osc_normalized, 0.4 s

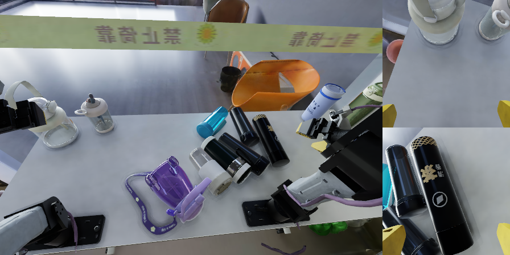R 184 -453 133, 61 24 -75, -33 -79 -52, 85. L 184 378 236, 46 17 -87, 35 -94 0, 93. Camera -95 -5 542, 64 -10 -76, -10 -99 5

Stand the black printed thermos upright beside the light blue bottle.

[-0.039, 0.108, -0.019, -0.218, -0.020, 0.213, -0.79, 0.000, 0.000, 0.000, 0.000, 0.000, 0.000, -0.98]
